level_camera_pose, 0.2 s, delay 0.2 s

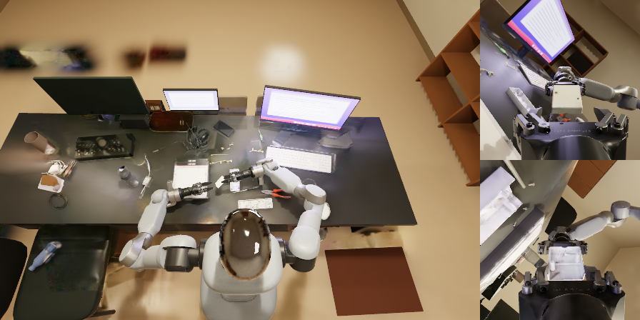R -78 1286 529, -96 1 -29, 19 -74 -64, 60. L -139 1293 502, 96 -1 28, 18 -74 -64, 87. Camera 1413, 2 89 46, 100 -2 0
R481821382404501471519426436060 L465823375596499528518426436087

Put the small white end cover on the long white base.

R481822382404501471518426435046 L467824377596499528519426436086
